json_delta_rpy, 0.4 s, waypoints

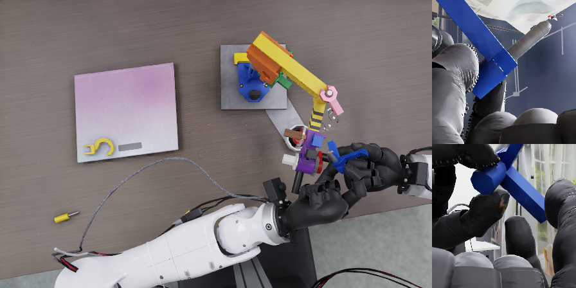R 358 -184 354, 70 48 53, 27 -86 42, 24, tips 12 -125 194, 14 -162 191, -2 -123 118, 10 -123 107, 23 -120 99. L 332 -176 377, 76 -65 -1, -30 -36 89, 13, tips -15 129 193, -17 150 191, -27 122 116, -12 121 111, 6 120 104. Camera 347 50 1167, 8 -1 -100, -16 -99 0

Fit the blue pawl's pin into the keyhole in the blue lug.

{"right": {"position": {"x": 8.9, "y": 18.5, "z": 8.8}, "rotation": {"roll": 0.4, "pitch": -0.5, "yaw": 0.5}, "little": {"little_x": 0.1, "little_y": 0.0, "little_z": 0.1}}, "left": {"position": {"x": 0.1, "y": 0.1, "z": 0.0}, "grip": 0.00, "thumb": {"thumb_x": -0.3, "thumb_y": -0.2, "thumb_z": 0.1}, "index": {"index_x": -0.2, "index_y": 0.4, "index_z": 0.3}, "middle": {"middle_x": -0.1, "middle_y": 0.1, "middle_z": -0.1}}}
